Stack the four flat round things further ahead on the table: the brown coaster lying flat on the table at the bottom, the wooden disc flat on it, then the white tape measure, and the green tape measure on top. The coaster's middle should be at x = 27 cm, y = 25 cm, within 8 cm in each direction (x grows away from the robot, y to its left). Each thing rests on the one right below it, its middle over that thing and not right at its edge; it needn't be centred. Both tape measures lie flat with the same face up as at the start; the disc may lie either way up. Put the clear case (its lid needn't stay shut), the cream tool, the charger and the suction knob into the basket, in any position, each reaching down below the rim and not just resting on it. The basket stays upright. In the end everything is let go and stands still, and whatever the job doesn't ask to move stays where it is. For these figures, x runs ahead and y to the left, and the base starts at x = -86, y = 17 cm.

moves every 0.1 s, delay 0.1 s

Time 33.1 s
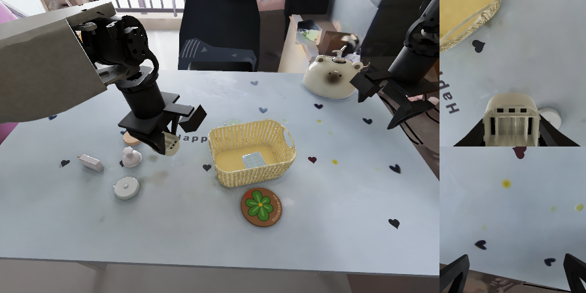C552 R592586340499600500472500596089e664552262 L475591320514599495461500408042e378550269 E500551

L515500502
L530501504500501500490
L541501505500503500490
L529500503e518487523
L527500504e517485520
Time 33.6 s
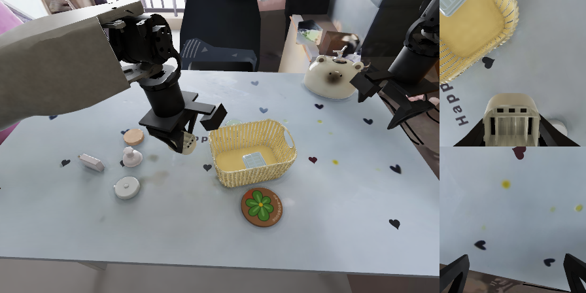C552 R592586340499600500472500596089e664552262 L488593321514599494459500409042e383549276 E500551

L529496507501501500490
L537492512503502500490
L528497505
L527499504
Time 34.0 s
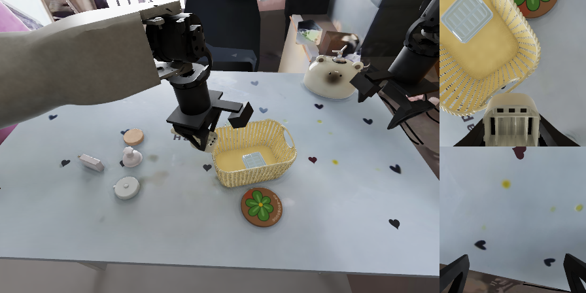C552 R592586340499600500472500596089e664552262 L499592323514599494457500410042e392546285 E500551

L530500506500501500490e524489520
L536500508e529488524
L528496503
L528496504501502500490
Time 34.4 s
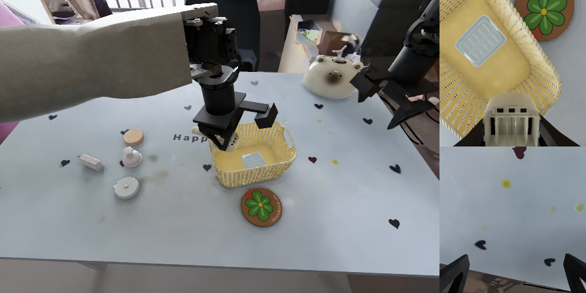C552 R592586340499600500472500596089e664552262 L510593324513599493456499410042e401544293 E500551

L531499507500502500490
L536501509
L529501503
L524510501
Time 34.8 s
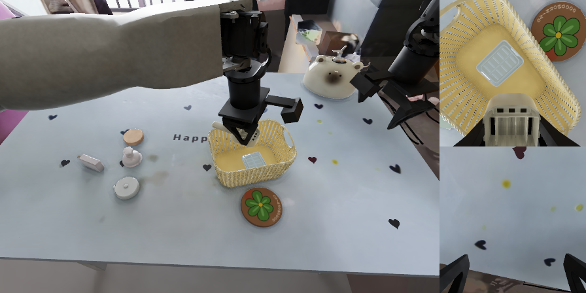C552 R592586340499600500472500596089e664552262 L522593327513599493455500411042e411544299 E500551

L524519504500501500490e520506511
L527525506e525511513
L519516500
L510521498
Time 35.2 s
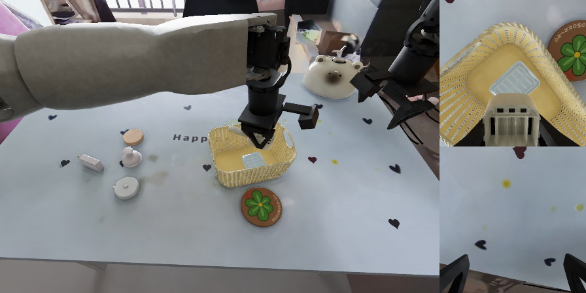C552 R592586340499600500472500596089e664552262 L531600328513599492454499411042e418547303 E500551

L504530501
L503536503
L501529499
L501519498e501519499
